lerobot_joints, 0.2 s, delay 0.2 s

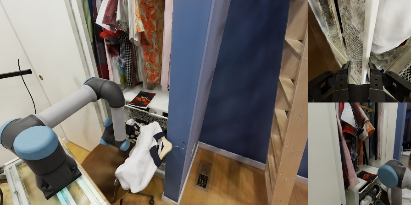R joints -165 -3 98 -226 -126 -91, 575 141 -264, 66 -44 -61, 73 21 65, 32. Camera 24 -549 636, 60 57 -56, 68 -73 -1
{"j1.pos": -164.9, "j2.pos": -2.7, "j3.pos": 98.2, "j4.pos": -226.2, "j5.pos": -126.3, "j6.pos": -90.6, "grip.pos": 38}

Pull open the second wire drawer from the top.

{"j1.pos": -165.1, "j2.pos": -2.6, "j3.pos": 99.0, "j4.pos": -227.0, "j5.pos": -126.2, "j6.pos": -90.7, "grip.pos": 38}
